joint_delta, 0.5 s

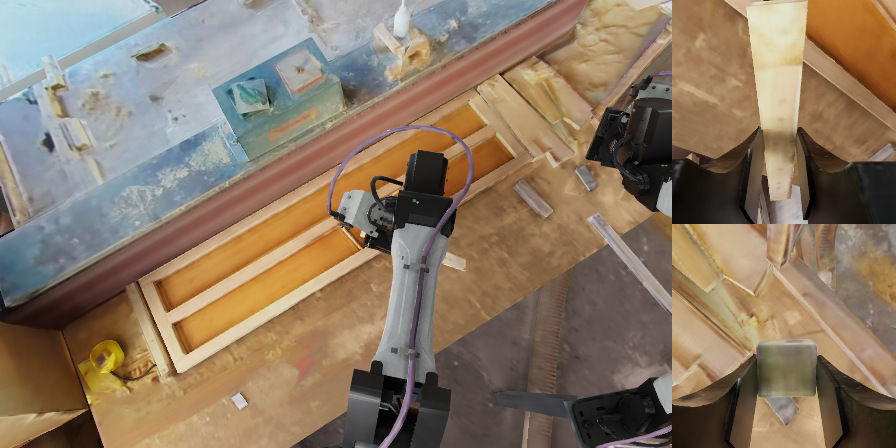R joints -8 110 68 2 17 9, 485 -344 83, 70 -39 -60, -45 -89 5, 44. L joints -22 105 88 -63 -13 -80, 351 96 126, 25 15 -96, 84 -52 14, 26. Camera 135 205 899, 34 1 -94, -18 -98 -8

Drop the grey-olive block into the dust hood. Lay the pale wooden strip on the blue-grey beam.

R543580550593602536456 L615436453558497545474
